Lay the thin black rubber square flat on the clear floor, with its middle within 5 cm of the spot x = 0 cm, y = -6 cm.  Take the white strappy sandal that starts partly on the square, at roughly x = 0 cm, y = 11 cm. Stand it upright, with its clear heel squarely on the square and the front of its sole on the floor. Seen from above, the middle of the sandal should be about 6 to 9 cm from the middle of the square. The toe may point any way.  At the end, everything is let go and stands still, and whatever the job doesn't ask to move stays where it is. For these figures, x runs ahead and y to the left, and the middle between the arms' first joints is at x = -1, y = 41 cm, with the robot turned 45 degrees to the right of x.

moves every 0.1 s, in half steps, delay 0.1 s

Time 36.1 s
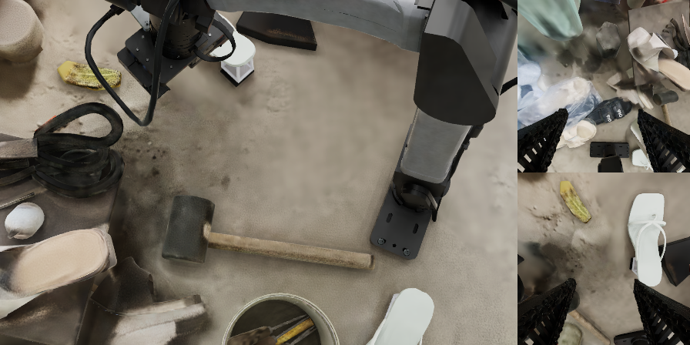C575 R478657328486598510572503570080 L449613206456587520539499592094

R506498507504504493500
R505498505503502495500
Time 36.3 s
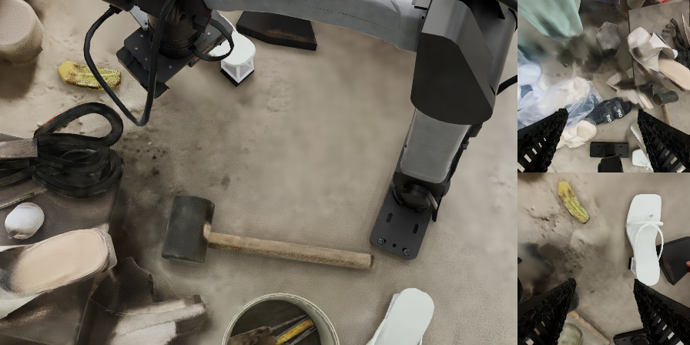C575 R478657329487598512572501569080 L449613206456587520539499592094

R505500503
hold
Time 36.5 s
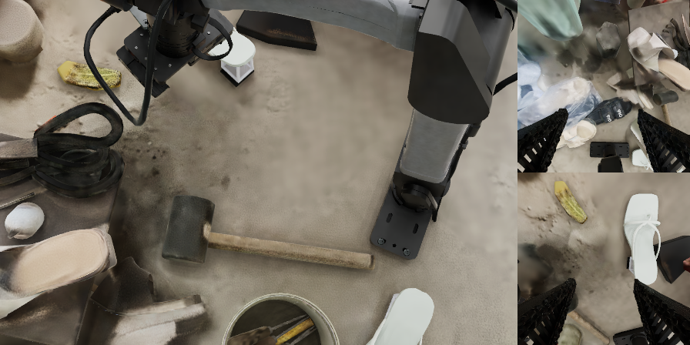C575 R479657329489599512573500569080 L449613206456587520539499592094

hold
hold
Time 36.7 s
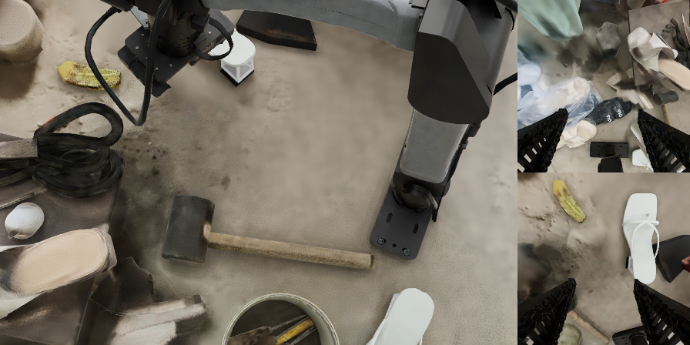C575 R479657329489599513573499569080 L449613206456587520539499592094

hold
hold
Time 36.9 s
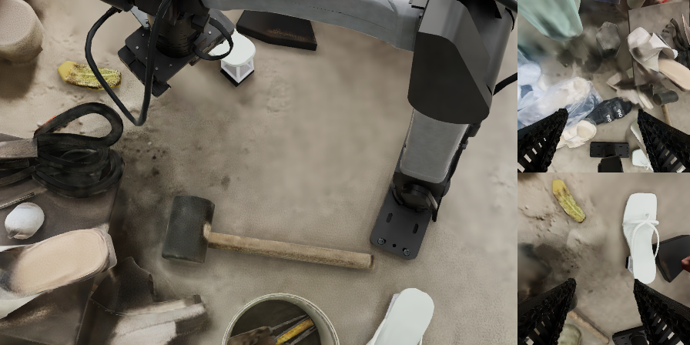C575 R479657329489599513573499569080 L449613206456587520539499592094

hold
hold
